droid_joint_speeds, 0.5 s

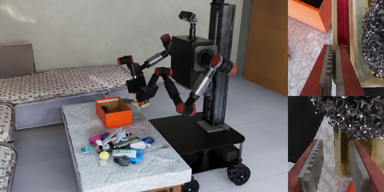R joints 152 -87 -127 -79 61 120 -60, 327 -102 152, -14 25 -96, 89 45 -2, 21. L joints -118 -98 160 -110 -17 96 -19, 355 -5 155, 23 -43 -87, -88 -47 0, 3. Camera 943 1677 869, -32 -88 -34, -94 34 0

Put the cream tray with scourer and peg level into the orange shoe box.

[0.00, 0.00, 0.00, 0.01, 0.00, 0.01, 0.00, 0.87, 0.00, 0.00, 0.00, 0.00, 0.00, 0.00, 0.00, 1.00]
